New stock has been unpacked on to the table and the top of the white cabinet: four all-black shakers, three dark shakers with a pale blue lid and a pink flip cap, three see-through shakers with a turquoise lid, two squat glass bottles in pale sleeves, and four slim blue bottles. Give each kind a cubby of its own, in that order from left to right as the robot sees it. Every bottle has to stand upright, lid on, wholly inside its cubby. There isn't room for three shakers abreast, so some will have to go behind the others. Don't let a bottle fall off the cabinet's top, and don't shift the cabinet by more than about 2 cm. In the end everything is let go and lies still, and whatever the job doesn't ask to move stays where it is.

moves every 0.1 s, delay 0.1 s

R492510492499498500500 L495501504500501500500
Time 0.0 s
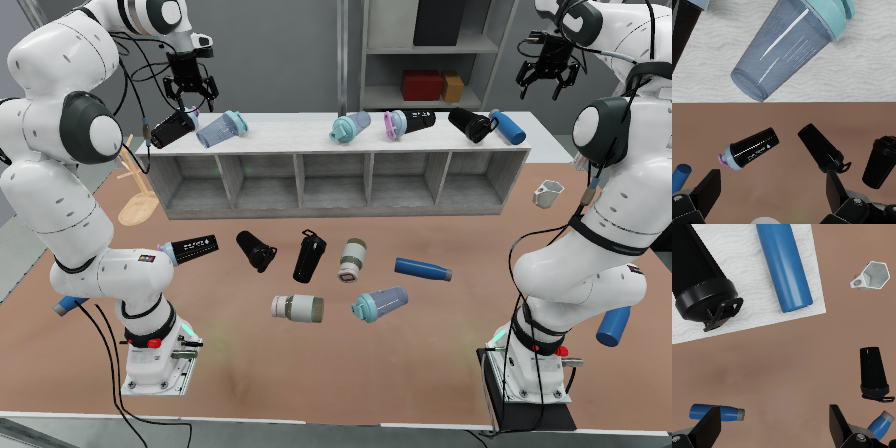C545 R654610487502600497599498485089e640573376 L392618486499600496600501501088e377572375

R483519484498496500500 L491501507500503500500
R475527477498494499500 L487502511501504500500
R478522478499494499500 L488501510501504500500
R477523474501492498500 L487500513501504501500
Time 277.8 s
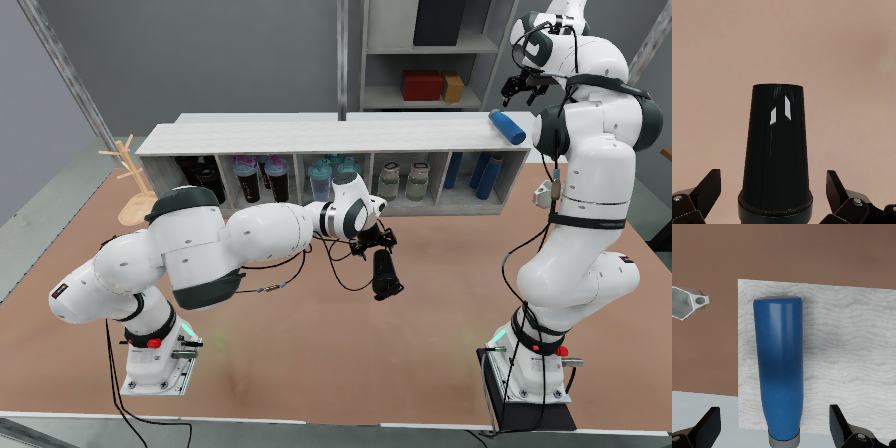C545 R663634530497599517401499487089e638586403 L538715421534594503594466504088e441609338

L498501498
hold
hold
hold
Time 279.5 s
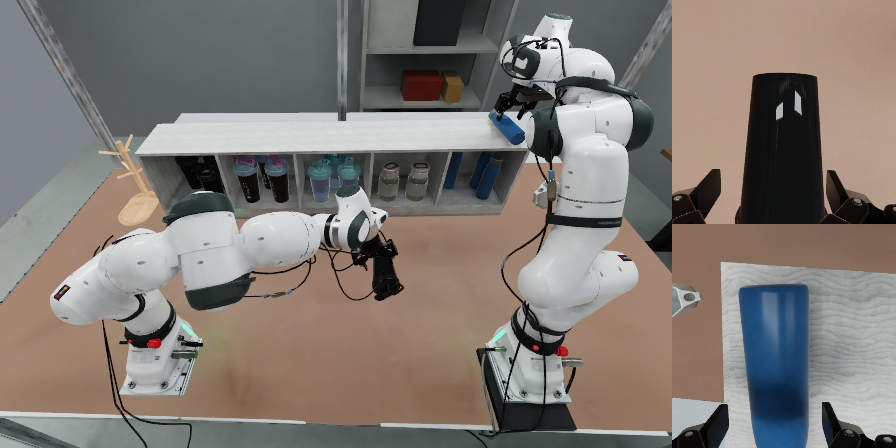C545 R662649533498599516401501487079e636588405 L540727419534594500594466504088e445614341

R498515502 L515524512
R499514501 L514523512e512523509
R500513501 L513523512e511522510
R499513501 L513522512
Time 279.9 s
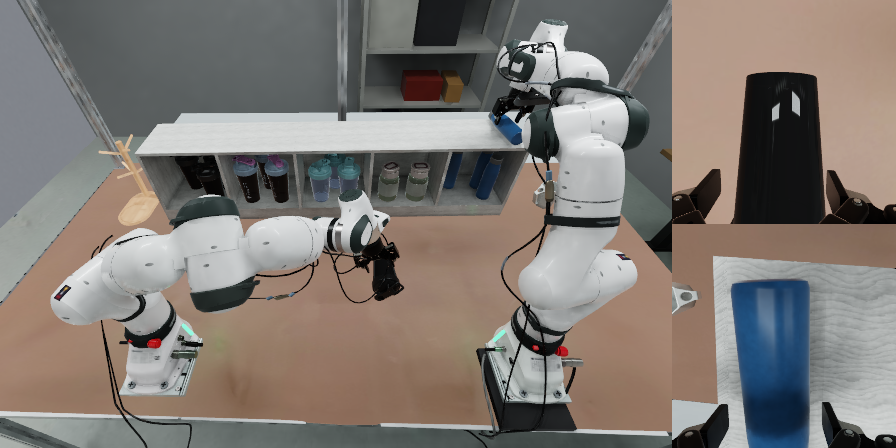C545 R662652534499599516401501487079e635589406 L542731419534594501594466503088e447617342

R499513501e490504504 L512522512
R498510501e489504504 L511520512
R499507501 L510518512
R498505501 L509516512
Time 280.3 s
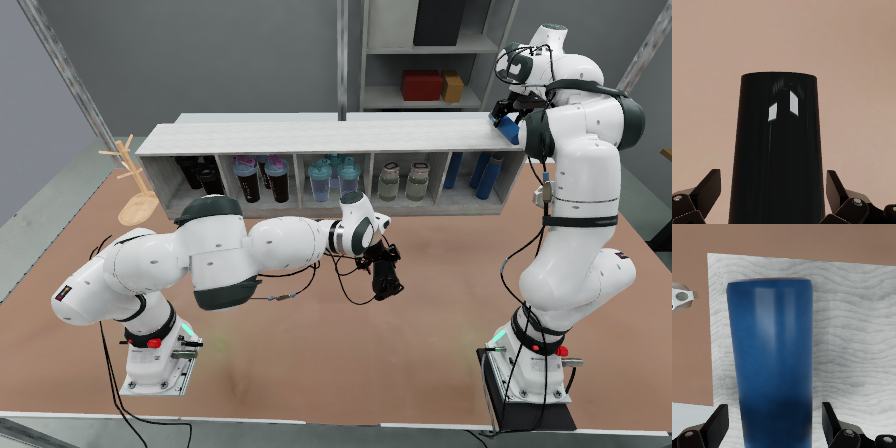C545 R662655534498599516401500487079e633589406 L543733419534594501594466503088e447618343

R499504501 L508515511
R500503500 L508514511
R501502500 L507514509
L505512507
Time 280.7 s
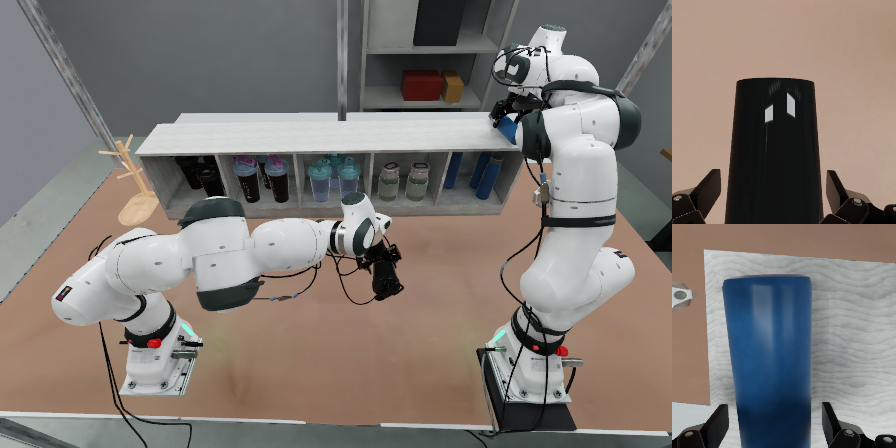C545 R662656534498599517401500487079e632590407 L544735421534594502594466503088e448620344

L503508504
L501503501
L500498499
L499496498
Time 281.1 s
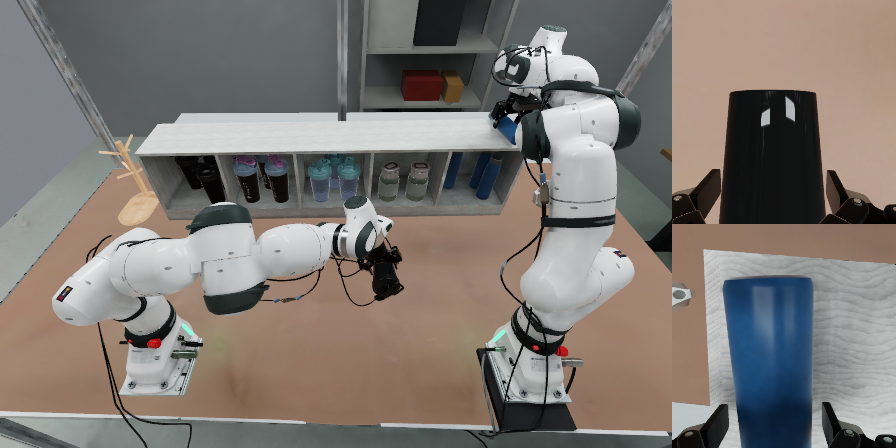C545 R662656534497599517401500486079e632590406 L546738422534594503594466502088e450624345

L499495498
L498496498
L498496498
L498496498
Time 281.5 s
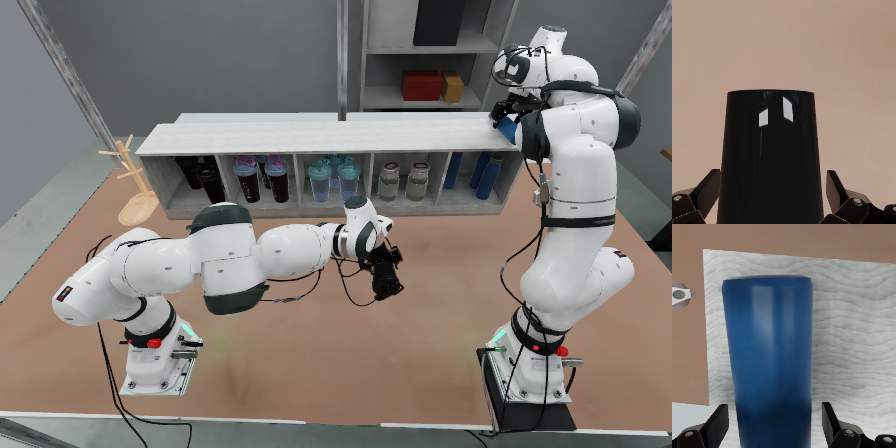C545 R662656534497599517401500486079e632590406 L546738422534594503594466502088e450624345

L498496498
L498497498
L498497497
L497498497
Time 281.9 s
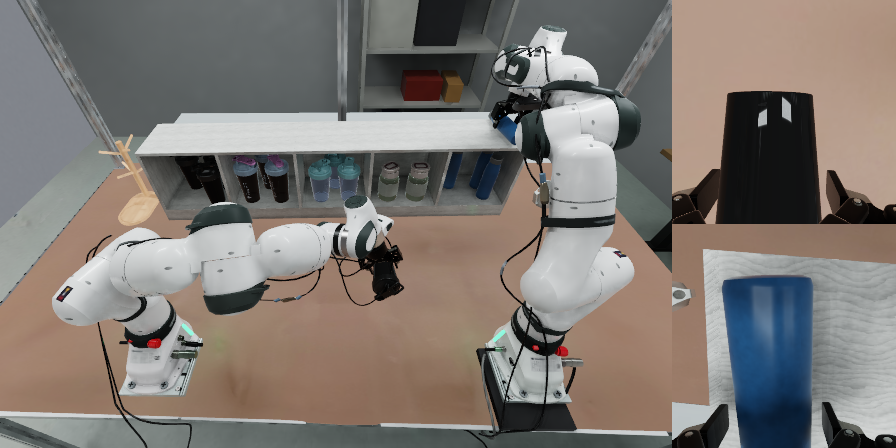C545 R662656534497599517401500486079e632590406 L546737423534594503594466503088e450624345

L497499497
L496500498
L496501498
L496501498
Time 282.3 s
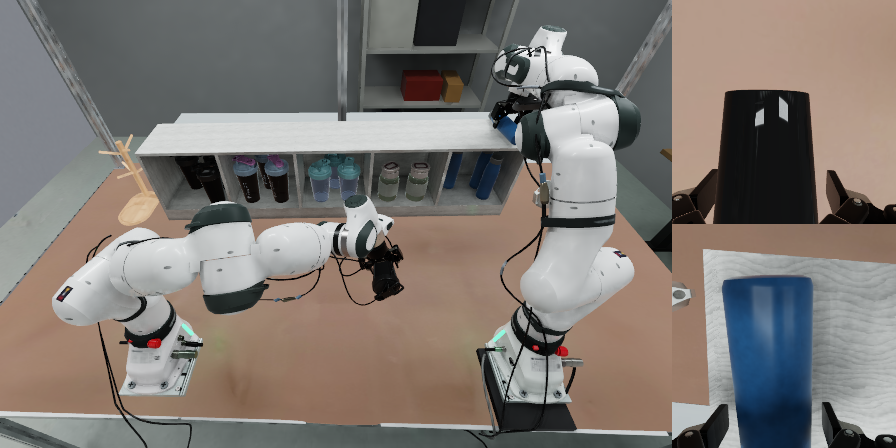C545 R662656534497599517401500486079e632590406 L546737422534594503594466503088e450623345

L496501498
L498500499
hold
hold
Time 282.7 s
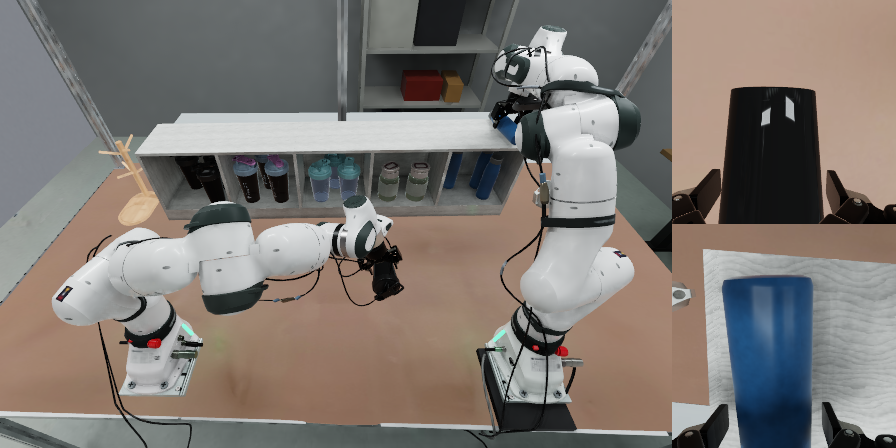C545 R662656534497599517401500486079e632590406 L546737422534594503594466503088e450623344

hold
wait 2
R500500500499500500460 L499500501500500500460
R500500500499500500460 L499500501500500500460
R500500500499500500460 L499500500500500500460
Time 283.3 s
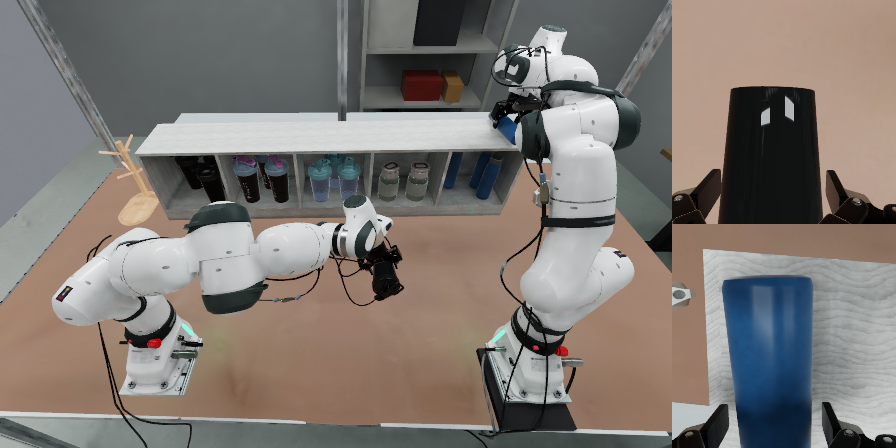C545 R662656534497599517401500486071e632590406 L546737422534594503594466504082e449623344

R500500500500500500460 L500500500500500500460
R500500500499500500460 L500500500500500500460
R500500500499500500460 L500500500500500500460
R500500500499500500460
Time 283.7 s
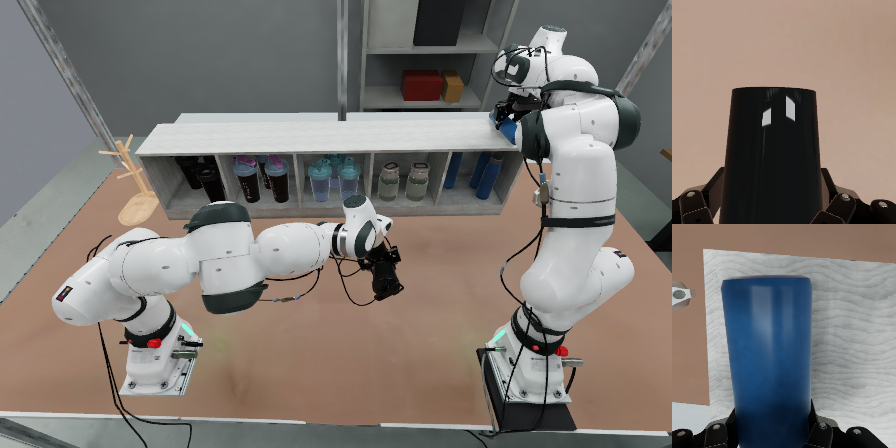C545 R662656534497599517401500487052e632590407 L545737422534594503594466504077e449623344

hold
hold
hold
hold
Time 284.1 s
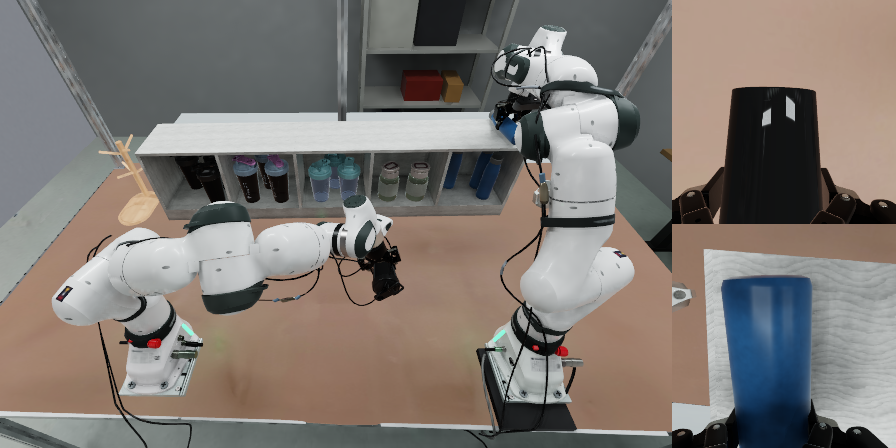C545 R662656534497599516401500486052e632590407 L545737422534594503594466504077e449623344

R500493500 L500490500
R500486500 L500481500
R500475500 L500465500499500499490
R500465501 L499452499498500497490
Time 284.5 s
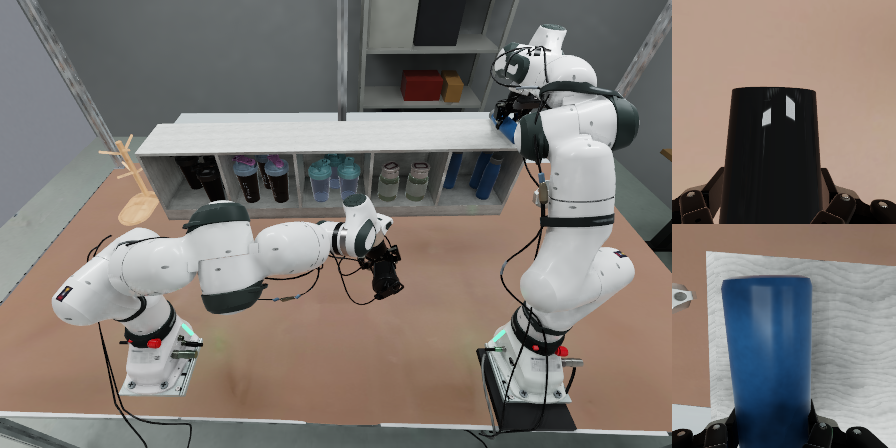C545 R662655534497599515401499486052e632590407 L546735422534594503594466503077e449621344

R500466501502499503490 L492447500496497490490
R500470501503497506490 L485448501493495484490
R501481500503497506490 L485463499494496486490e475454510
R501487499504495508490 L478468503495496484490e471453513
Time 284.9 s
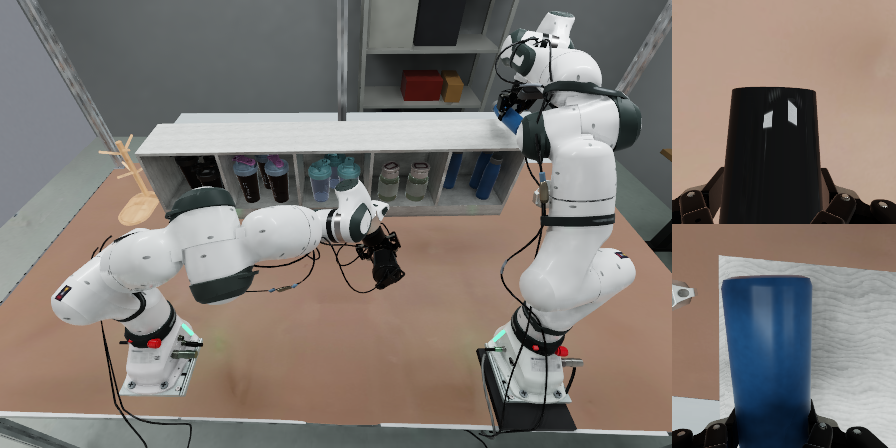C545 R662646534494598516401496485052e634590408 L544721424541591500591459508077e444612344

R500490497505493510490e506495495 L476468505496495481490
R498490496504493511490e505494494 L479471506497495481490
R500490493505493510490 L473470510498493482490
R502491492505494510490 L471469513498492482490
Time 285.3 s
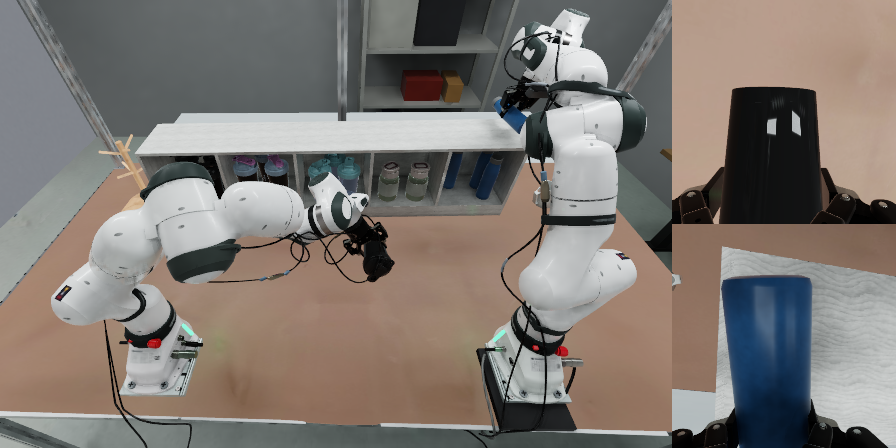C545 R662644535483597519403487478052e636590408 L536714426554584498583447514077e437600347

R501491491505494511490 L470468515499491482490
R501491487506494511490 L467468518499491482490
R500490485506493512490 L465467521500490482490
R498489483507493512490 L463466523500489482490
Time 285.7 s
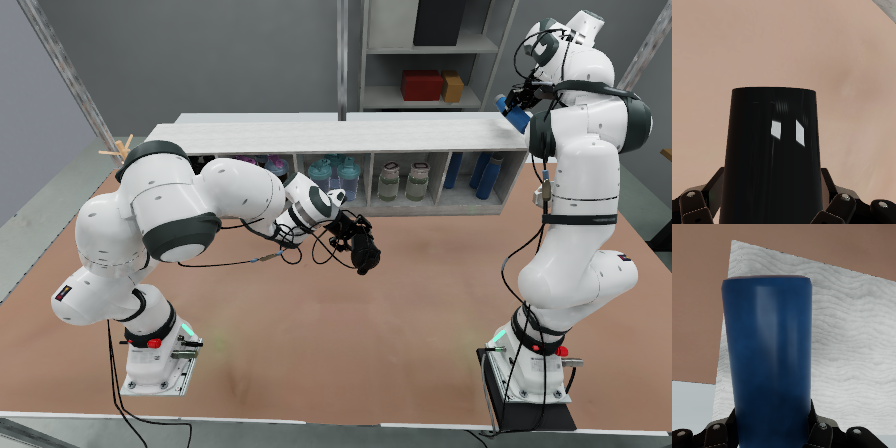C545 R663643535474594522406480471052e638590407 L525709429566575501573436523077e429591351

R495490484505495510490 L474471519501492486490e464473522
R495490482506495510490 L474472519501492486490e463474522
R494489481506495510490 L474471522501490485490
R494489480507495511490 L469470526502489484490
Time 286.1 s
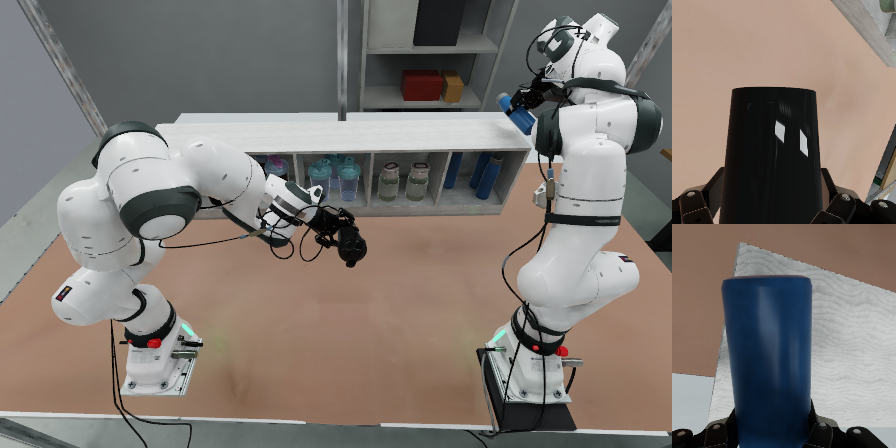C545 R664642533465590525410474465052e641588405 L515705433574567505562428530077e420584356

R495491481506496510490 L475473522502491487490
R495491479507496510490 L474472523501491487490
R495491478508495510490 L472470525501490485490
R494490476509495511490 L468469529502488484490
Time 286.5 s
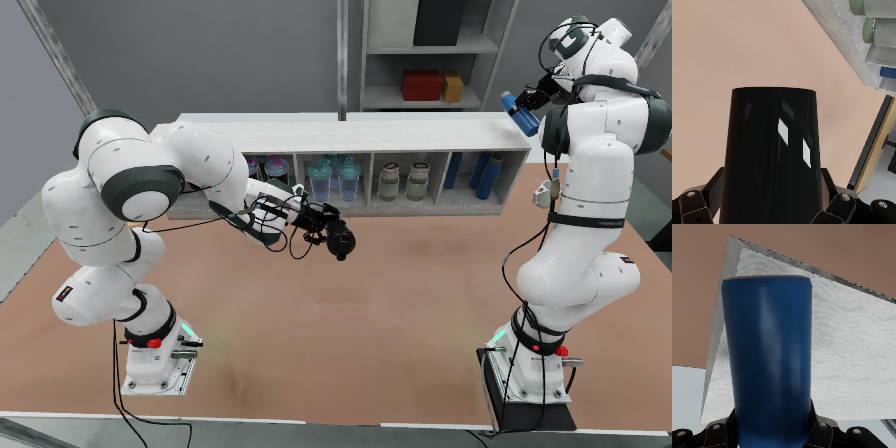C545 R665640530456585528414470459052e643586402 L505702438580559511552423536077e412579361

R494491479507497509490 L475472526502490486490
R494492477508497509490 L472472526502490486490
R493492476509497509490 L470471528502489485490
R494493475510497510490 L465470532502487484490
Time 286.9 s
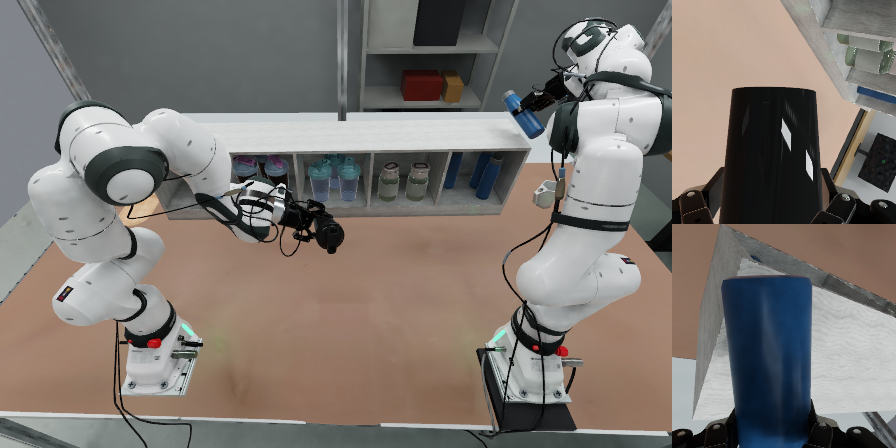C545 R665639527449580531418466453052e644584398 L495699442584551518541419542077e403576365

R494494478508498508490 L473472528503489487490
R495494477509499508490 L471472529503488486490
R493495476510499508490 L469472530503487486490
R493495474512499509490 L462472534502485485490
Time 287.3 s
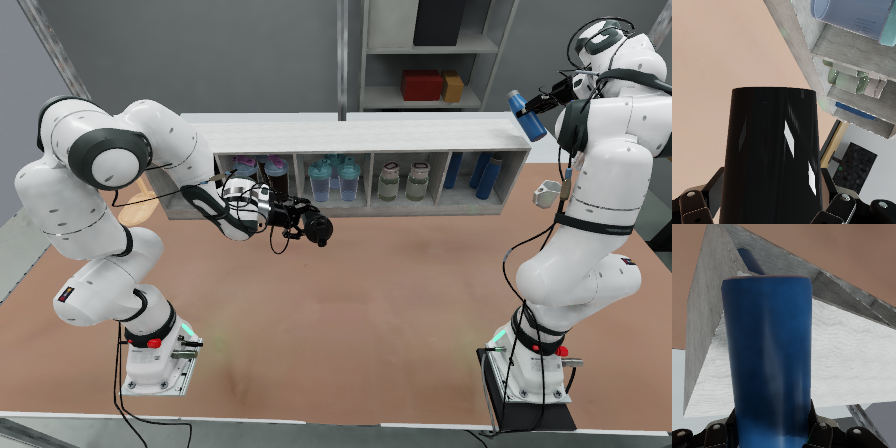C545 R666638522442574535423464447052e645581394 L485697446587543525528416547077e394574370

R493496477510499507490 L470474531503487488490
R493498475510500507490 L467474532503487487490
R491499474511500507490 L465474533503486487490
R491500472512501507490 L458475535503484486490
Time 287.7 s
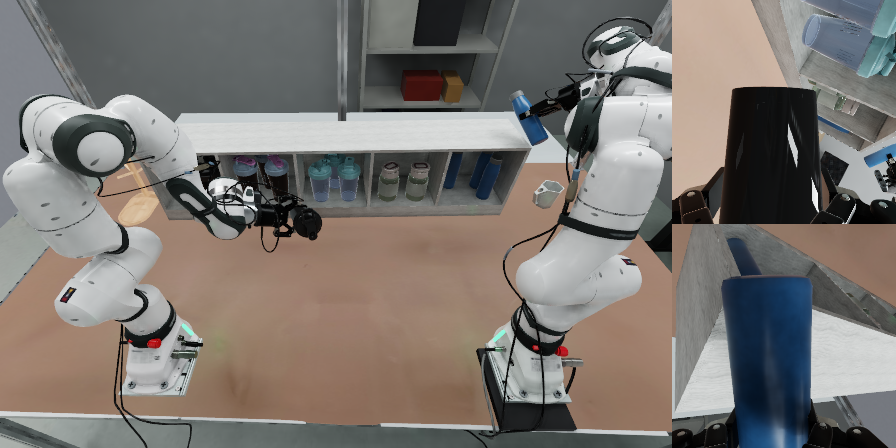C545 R666637518436566540427464442052e646578388 L475695450588536533515415551077e385572373

R491500475510501506490 L467477532504486489490
R490501473510502506490 L464477532504485489490e469499503
R489502472511502506490 L462477533503484488490e471500502
R488504470513502507490 L455478536503483487490
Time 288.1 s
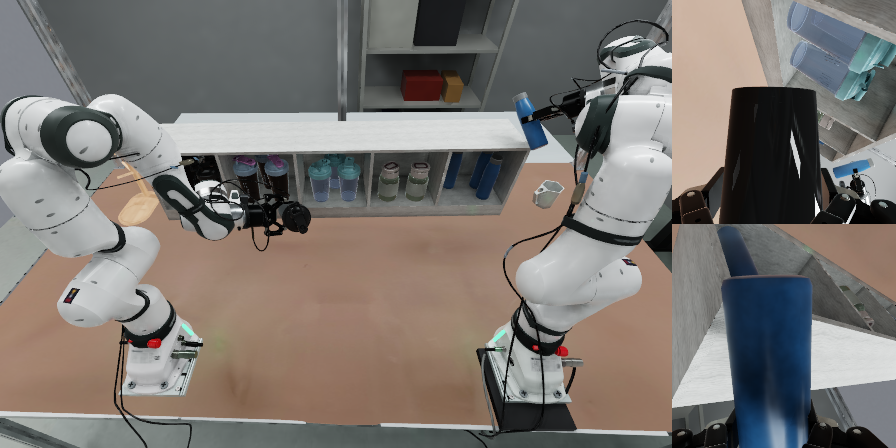C545 R666638513433559545429466438052e647576382 L465693454587528541501416554077e377572376

R489504473510502506490 L464480532504486491490
R488506472510502506490 L462482531503486491490
R487507472510503505490 L458482531503485490490
R486510470512504506490 L451482533502482489490
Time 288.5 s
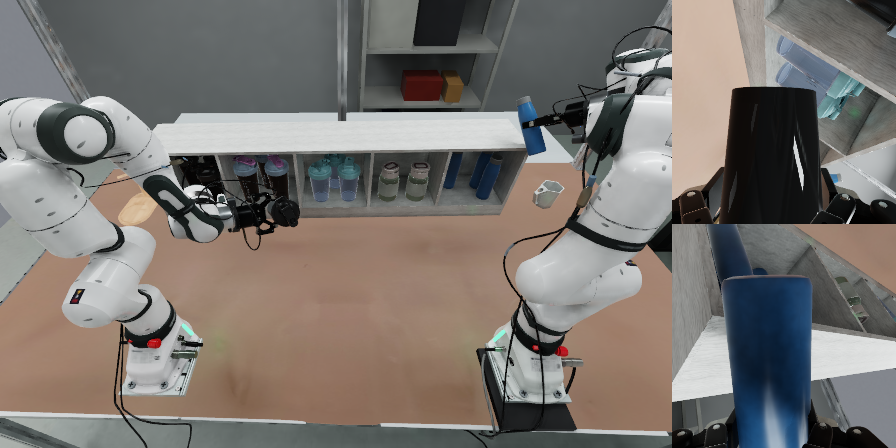C545 R665640508430550551431469435052e648574376 L455692457584521549488418555077e373572376

R487508474509503504490 L459484530502485491490
R485510472509504505490 L457485530502484491490e486501499
R484511472510504505490 L454485530501484490490
R483514470511505505490 L447487531500482489490
